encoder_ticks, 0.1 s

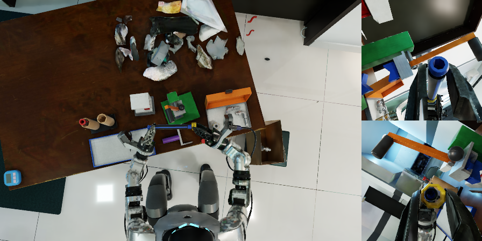R joints -27 -23 -6 18 74 48 42, 340 -53 171, 54 80 24, 48 -6 -88, 25. L joints -14 10 3 16 -88 24 -40, 349 98 165, 80 -43 41, -43 7 90, 18. Camera 261 5 1189, 10 -1 -99, -5 -100 0
1744,1790,1983,2247,2888,2594,2525,25,1886,2167,2083,2230,1041,2324,1587,18

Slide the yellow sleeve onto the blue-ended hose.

1751,1815,1987,2223,2887,2583,2496,0,1886,2167,2083,2230,1041,2323,1587,0
